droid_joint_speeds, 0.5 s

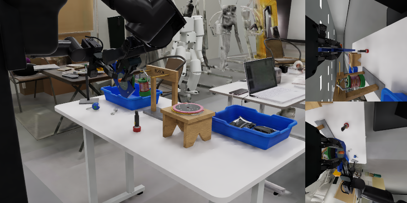R joints -27 -53 55 -115 56 -28 29, 326 -3 259, 20 73 -66, -1 67 74, 41. L joints -2 21 -5 -93 175 -1 83, 365 87 240, 2 -91 -41, 100 2 0, 12. Camera -436 -1059 540, 64 71 -30, 75 -67 -1

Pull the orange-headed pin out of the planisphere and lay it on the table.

[-0.03, 0.12, 0.05, 0.13, 0.08, -0.02, -0.03, 0.61, 0.00, 0.00, 0.00, 0.00, 0.00, 0.00, 0.00, 1.00]
